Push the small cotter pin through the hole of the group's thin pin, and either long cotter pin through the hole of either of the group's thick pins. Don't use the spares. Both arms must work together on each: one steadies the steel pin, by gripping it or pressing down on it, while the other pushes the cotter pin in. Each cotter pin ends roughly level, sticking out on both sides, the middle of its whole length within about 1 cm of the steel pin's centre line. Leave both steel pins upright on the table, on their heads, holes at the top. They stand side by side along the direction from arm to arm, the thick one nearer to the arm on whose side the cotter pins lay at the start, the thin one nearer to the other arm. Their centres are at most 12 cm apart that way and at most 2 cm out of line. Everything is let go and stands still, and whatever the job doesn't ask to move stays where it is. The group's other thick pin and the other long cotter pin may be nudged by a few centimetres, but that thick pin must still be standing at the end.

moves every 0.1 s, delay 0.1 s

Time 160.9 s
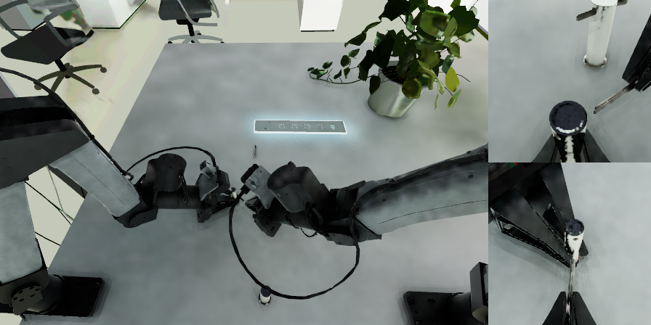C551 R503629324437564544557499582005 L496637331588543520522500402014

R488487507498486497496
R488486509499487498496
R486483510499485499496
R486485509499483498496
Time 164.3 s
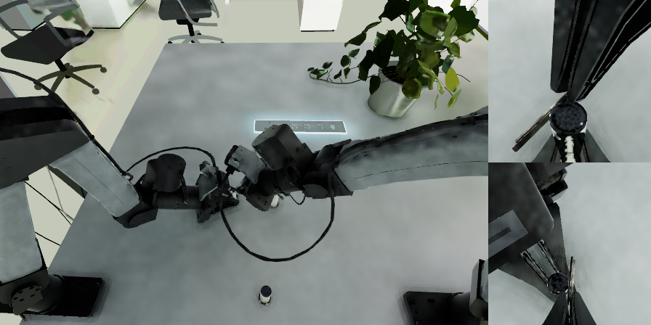C551 R498626331437572528540499592005 L496637330588543519521500402014

R499500497
R499500497
R507500495
R516500492500500500496
R524500489
R529501486
R528501489 L500500503
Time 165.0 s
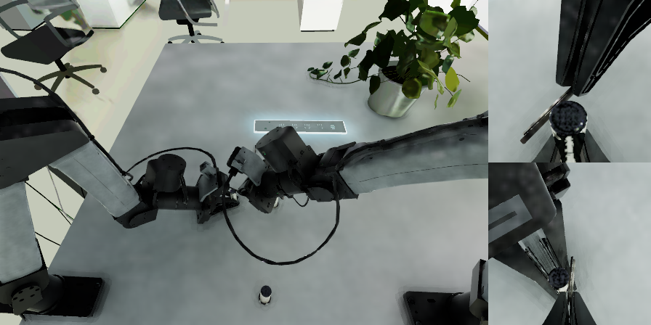C551 R500625328435571528539499592005 L497637329589543517519499402014

R525503492502507502496 L500500505
R524503495504512506496 L499500506
R522503497503512504496 L499500507500497501490
R522502500503515505496 L499500507500497501490
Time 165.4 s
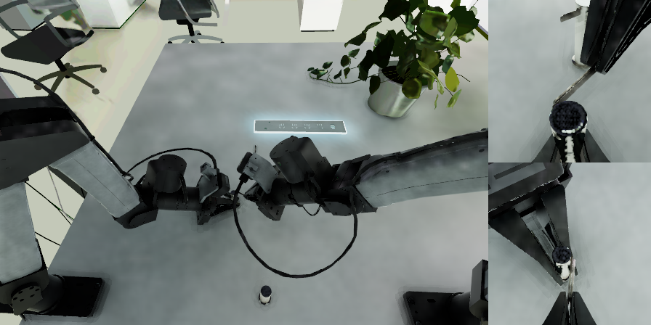C551 R503626325432566532542499591005 L497637328589543516518499402014

R522501504505519507496 L499499508501497500490
R522501506504518505496 L499499508501497500490
R525501512505521503496 L499499508501497500490
R529503521506524502496 L499499508501497500490
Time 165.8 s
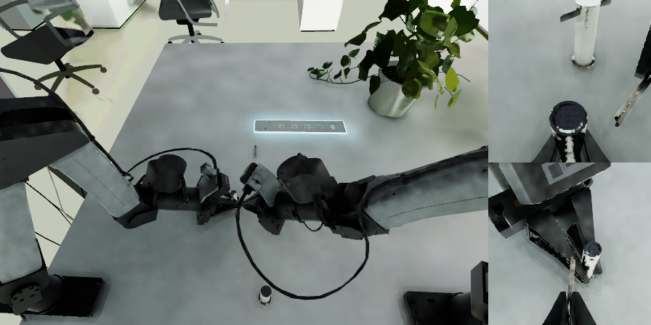C551 R501625320426557535544502590005 L497637328589543516518499402014

R528505521505523499496 L499499508501497500490
R526508520504521497496 L500499507501497500490
R527508522503519496496 L500499507501497500490
R528509523503517495496 L499499507501497500490
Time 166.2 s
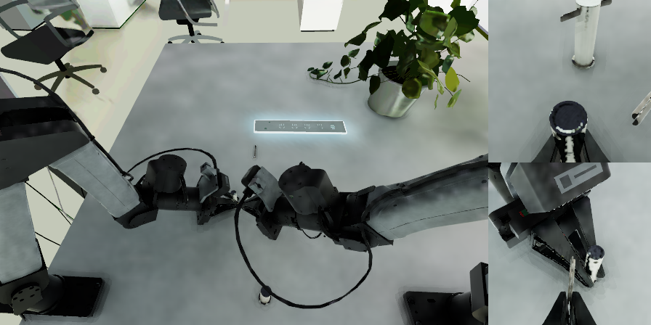C551 R500624319426554540549502587005 L497637328589543516518499402014

R529510524503517495496 L499499507501497500490
R529510523503516495496 L499499507501497500490
R529510523502516495496 L500499507501497500490
R528510522502515495496 L499499507501497500490
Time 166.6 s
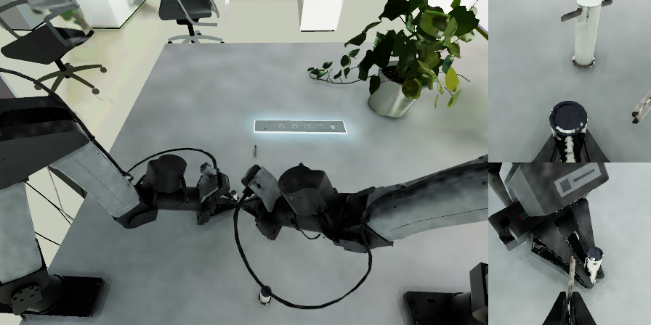C551 R501625319427554542551502586005 L497637328589543516518498402014

R524507521503514496496 L499499507502497500490
R519502519503512497496 L499499507502497500490
R513499516503509498496 L499500507501497501490
R508497511503506499496 L499500507501497501490
